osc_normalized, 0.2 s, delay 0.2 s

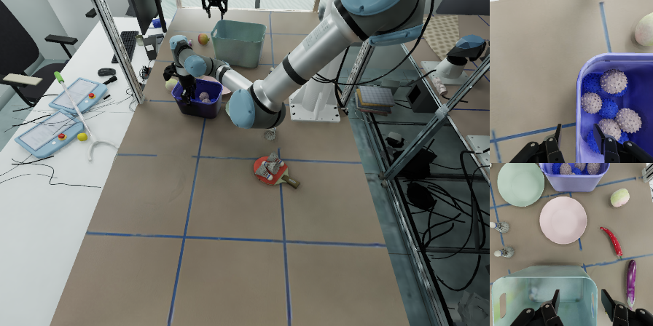R 558 -346 316, 0 -1 -100, 98 -19 0, 70. L 656 134 127, 0 0 -100, -21 -98 0, 55. Camera 369 1119 988, 0 -58 -82, -100 -2 1

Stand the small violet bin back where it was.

[0.000, 0.000, 0.000, 0.000, 0.000, 0.000, -0.60, 0.000, 0.000, 0.000, 0.003, -0.001, 0.000, 1.00]
